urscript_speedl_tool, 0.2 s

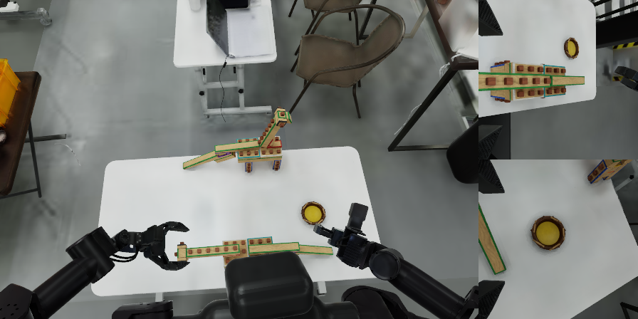R 314 1232 327, -2 90 44, 95 16 -28, 102. L -176 1181 260, 78 63 7, 8 1 -100, 103. Camera 1464, -1 89 45, 100 1 0

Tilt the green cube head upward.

speedl(in_tool([0.000, 0.000, 0.000, 0.00, 0.00, 0.00]), a=5) # right
rq_move(4) # right
speedl(in_tool([-0.113, 0.000, -0.087, 0.00, 0.17, 0.00]), a=5) # left
rq_move(0) # left
